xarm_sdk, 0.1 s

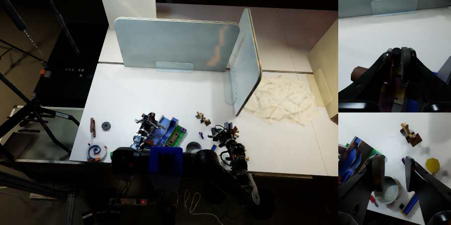R 267 -264 241, 76 30 -58, 11 -94 -34, 28. L 395 104 159, 94 -26 -21, -27 -96 0, 12. Camera -200 -13 1278, 48 1 -88, 4 -100 1
right.set_servo_cartesian([267.4, -263.9, 241.0, -149.9, -48.0, -16.3])
right.set_gripper_position(279)
left.set_servo_cartesian([394.8, 103.9, 158.6, -178.9, -78.0, -16.5])
left.set_gripper_position(122)

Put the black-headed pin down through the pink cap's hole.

right.set_gripper_position(281)
left.set_servo_cartesian([394.9, 103.8, 158.6, -178.8, -78.0, -16.5])
left.set_gripper_position(0)
